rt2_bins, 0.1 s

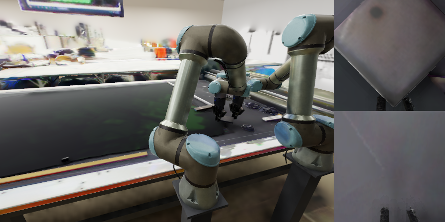R 489 -239 39, 0 4 -100, -100 -3 0, 19. L 485 -96 42, 0 -4 -100, -100 -5 0, 18. Camera -398 555 553, 88 -27 -40, -29 -96 0

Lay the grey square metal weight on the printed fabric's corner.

0 123 143 128 128 128 128 254 123 143 128 128 128 128 255
